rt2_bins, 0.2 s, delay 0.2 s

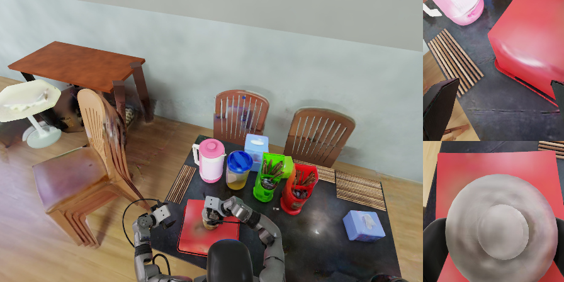R 314 41 188, 9 62 -78, 98 -17 -2, 74. L 342 223 158, 56 -61 -56, -82 -47 -32, 81. Camera -111 69 1151, 67 -4 -74, -4 -100 2

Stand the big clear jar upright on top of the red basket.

0 128 128 128 128 128 128 19 128 128 128 128 128 128 0
